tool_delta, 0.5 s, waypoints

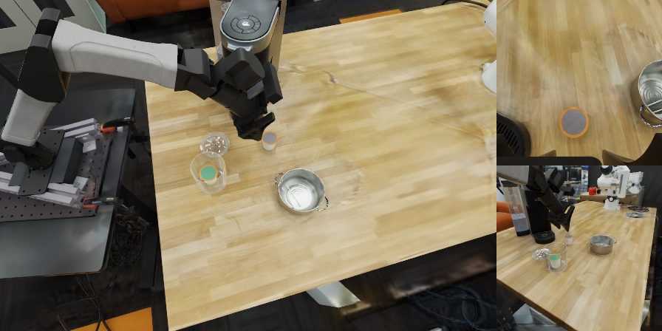R 17 556 391, 64 77 8, 13 0 -99, 55. Camera 664, 0 89 45, 100 1 0

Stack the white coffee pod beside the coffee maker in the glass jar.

R498492518501500500501
